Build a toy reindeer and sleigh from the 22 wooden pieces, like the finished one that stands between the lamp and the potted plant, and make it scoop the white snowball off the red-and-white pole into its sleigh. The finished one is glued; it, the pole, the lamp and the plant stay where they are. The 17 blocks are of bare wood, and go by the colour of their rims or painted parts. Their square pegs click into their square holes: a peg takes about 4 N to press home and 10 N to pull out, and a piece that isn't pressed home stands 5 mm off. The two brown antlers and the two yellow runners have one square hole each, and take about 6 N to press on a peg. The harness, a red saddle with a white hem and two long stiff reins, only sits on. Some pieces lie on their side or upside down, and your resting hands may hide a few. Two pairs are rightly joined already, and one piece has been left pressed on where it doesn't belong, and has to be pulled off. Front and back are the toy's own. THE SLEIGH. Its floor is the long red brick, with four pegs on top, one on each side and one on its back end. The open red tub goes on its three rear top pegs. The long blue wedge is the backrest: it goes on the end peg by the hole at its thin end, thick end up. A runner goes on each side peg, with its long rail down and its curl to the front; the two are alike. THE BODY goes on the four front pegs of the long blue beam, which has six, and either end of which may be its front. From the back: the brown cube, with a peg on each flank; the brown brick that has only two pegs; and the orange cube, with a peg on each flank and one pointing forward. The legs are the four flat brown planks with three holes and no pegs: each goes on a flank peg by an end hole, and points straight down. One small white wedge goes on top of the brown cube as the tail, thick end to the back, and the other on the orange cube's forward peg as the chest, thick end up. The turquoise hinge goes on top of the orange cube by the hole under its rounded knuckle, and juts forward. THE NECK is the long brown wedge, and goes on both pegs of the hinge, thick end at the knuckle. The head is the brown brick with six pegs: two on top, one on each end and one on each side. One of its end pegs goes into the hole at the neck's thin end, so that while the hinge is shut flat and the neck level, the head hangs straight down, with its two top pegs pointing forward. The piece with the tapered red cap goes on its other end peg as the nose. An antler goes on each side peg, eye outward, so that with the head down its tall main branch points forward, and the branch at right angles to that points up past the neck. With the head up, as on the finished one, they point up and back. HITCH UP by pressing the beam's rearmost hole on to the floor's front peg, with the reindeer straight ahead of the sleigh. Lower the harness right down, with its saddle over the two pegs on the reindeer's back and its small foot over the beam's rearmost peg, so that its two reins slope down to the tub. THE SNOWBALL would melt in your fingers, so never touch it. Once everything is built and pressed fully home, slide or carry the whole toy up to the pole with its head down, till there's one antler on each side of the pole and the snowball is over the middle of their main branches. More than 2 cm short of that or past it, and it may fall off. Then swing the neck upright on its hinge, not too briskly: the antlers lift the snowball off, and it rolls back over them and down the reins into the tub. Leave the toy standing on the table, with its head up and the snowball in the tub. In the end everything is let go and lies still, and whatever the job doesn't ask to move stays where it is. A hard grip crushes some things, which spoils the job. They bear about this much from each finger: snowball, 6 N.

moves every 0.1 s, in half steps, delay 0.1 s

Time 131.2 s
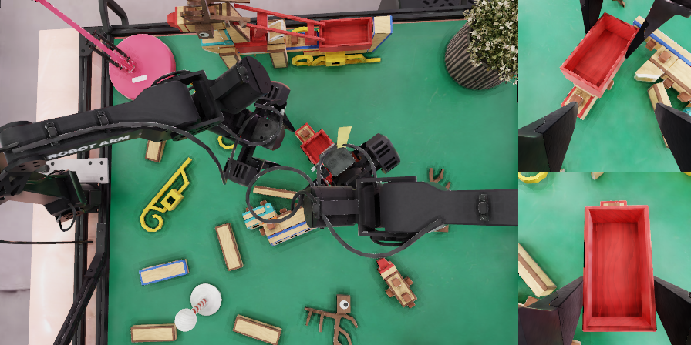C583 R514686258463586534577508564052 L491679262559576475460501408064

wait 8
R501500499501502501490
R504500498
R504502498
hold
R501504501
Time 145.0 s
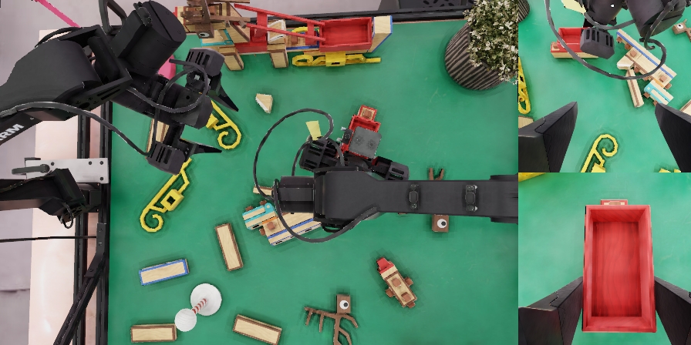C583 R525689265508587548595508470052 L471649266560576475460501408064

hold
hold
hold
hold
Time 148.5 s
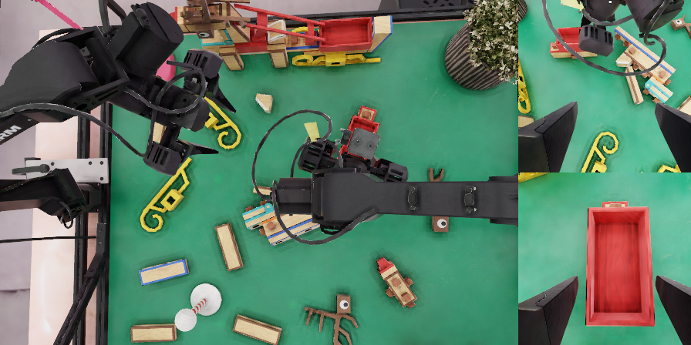C583 R525687263508587549595508470065 L468650265558578475456505411064

R493448493481460479500 L411534478543548510485
R499466507472444471500 L407540468543556513491
R505480515469440471500 L408544464543560515500
R509492519469440474484 L416544458539566517500
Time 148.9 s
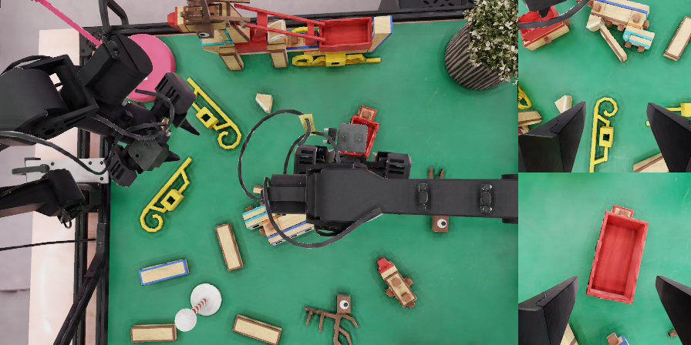C583 R524678263509592538600492497065 L450657261545587481427523435050

R511496521471438476484 L422546458536566517500
R509496522472436480490 L431544457533568517500
R511498524471436481500 L438544458532568519500
R511500524471434484500 L446544458530568520500
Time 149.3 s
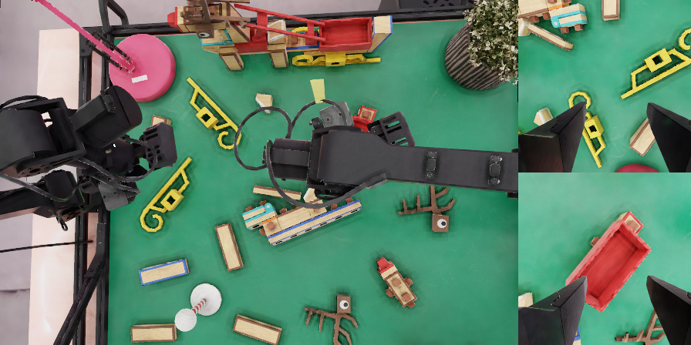C583 R525678267511597522589480542050 L434666254526596486405524482050

R511500524471434487500 L455542458529568519500
R511500524470432491500 L467538456532568516500
R512502525470432494500 L478536453532570513500
R512502525473432497500 L494532439534568507500
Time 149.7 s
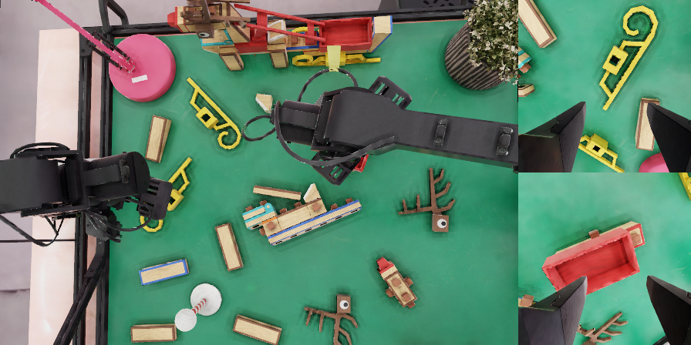C583 R527678272513599506558488580050 L427673247511599498406511533050

R509502525473432500500 L506528429535566500500
R509502525475430504500 L511528409535564492500
R509502525476430505500 L510526398532562483500
R509504525479430508500 L500532385526564478500
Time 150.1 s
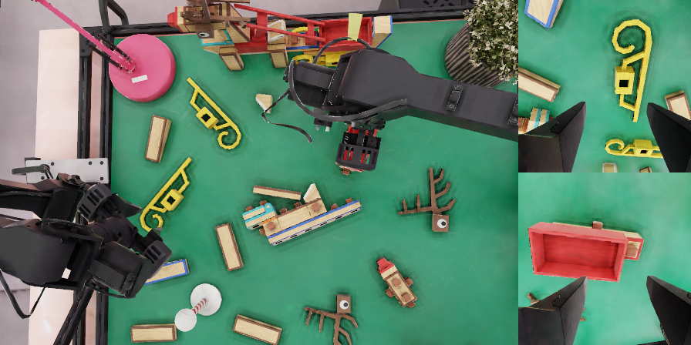C583 R529678277513599493515505599050 L428678232516597516431499573050

R509504522479430511500 L491536380522566471500
R509506522479430513500 L485548396515558473500
R508506524482430516500 L485554413508548474500
R508510524485430519500 L500556453505528483500
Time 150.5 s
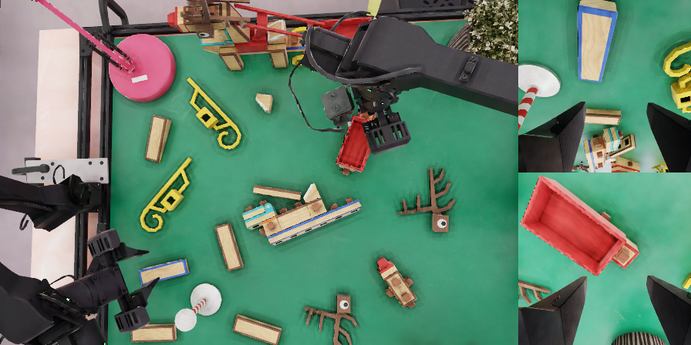C583 R531680283510598482461521590050 L427688209542589516470497595050

R508512524487430520500 L509552481504516490500
R506516522490432523500 L510530498501506496500
R505518521491434524500 L503510500
R503526514492440523500
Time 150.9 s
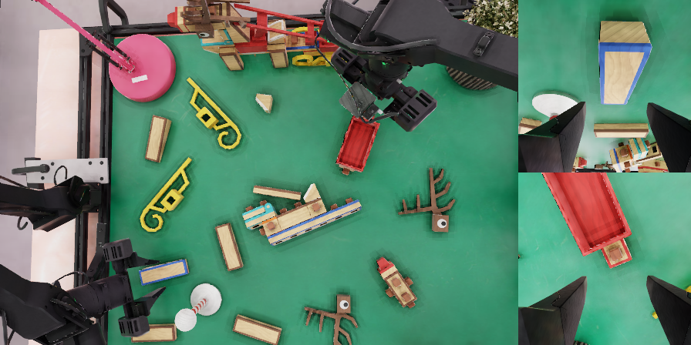C583 R533682286505597477426519564050 L429694206548587513478498597050

R503530511495448523500
R501540501498464517500
R500548494499474510500
R498530496500488506500
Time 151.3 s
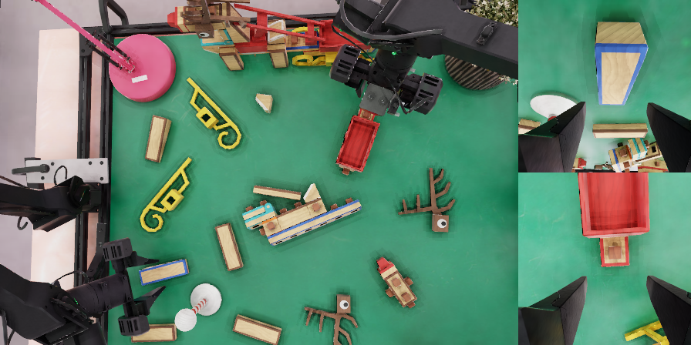C583 R534689288500596474408510537050 L429695206547587513478497597050

R499510499
hold
hold
hold
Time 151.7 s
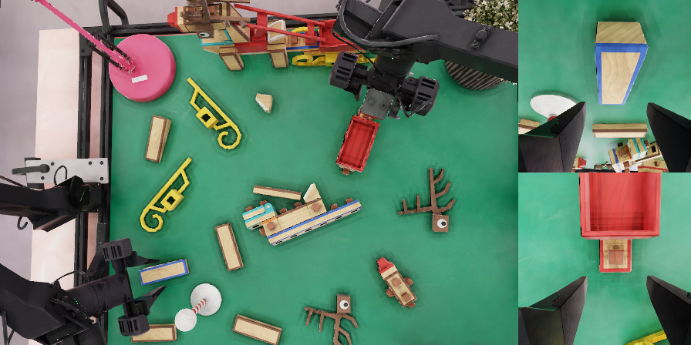C583 R533692287499597474406508533050 L429695206548587513478497597050

R498514496 L510512501
R495530490 L520526505499498501500
R494538489 L521534506
R495540490 L517534505
R498532493 L513528504
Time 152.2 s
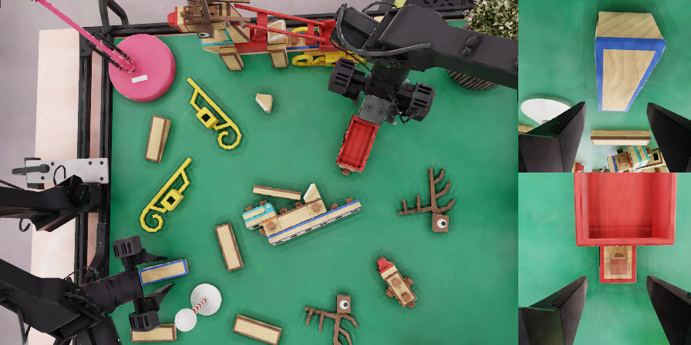C583 R533697286499597474406508533050 L432699207547587513476498597050

R500522494 L511520502
R498514496 L507512501
R499508499 L503506500
R499504499499500499466 L500504500500500500467
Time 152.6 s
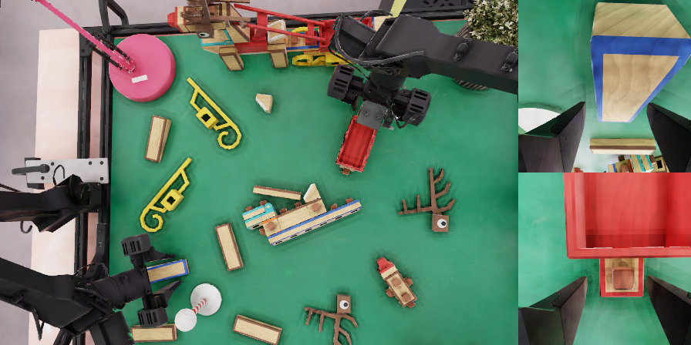C583 R533701285499597474406508533050 L434703207547587513476498597050

R500502500499500499466 L500502500500500500467
R500500500500500500478 L500502500500500500479
R500500500500500500486 L500502500500500500487
R500500500500500500486 L500500500500500500486
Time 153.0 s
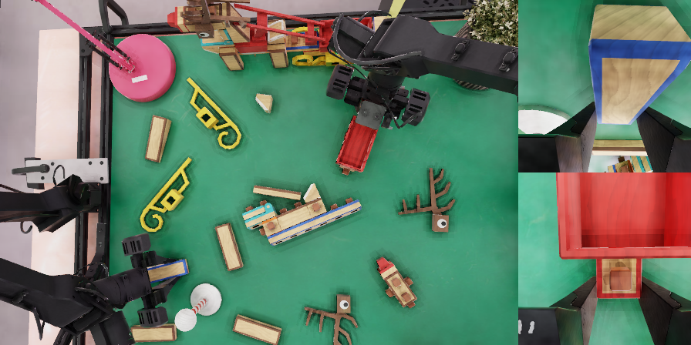C583 R532702285499596474406508533031 L434703207547587513476498597031

R500500500500500500486 L500500500500500500486
hold
R499474499504502498490 L496472499
R494448497507504498490 L491444497
R470428491525514499490 L480410492
R449424488542526498490 L468394490
R436418478553534505490 L479404505494478492490
